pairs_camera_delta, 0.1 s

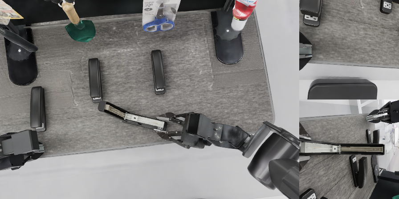R 32 69 926, -85 -11 52, 23 -95 18, 29. L -297 131 913, 39 9 92, 22 96 -18, 11. Camera 942, 0 -19 -98

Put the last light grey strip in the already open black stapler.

R: grip=-29 | L: position x=+3 y=-2 z=-8 rotation rx=-0.1 ry=+0.0 rz=+0.4 grip=-11
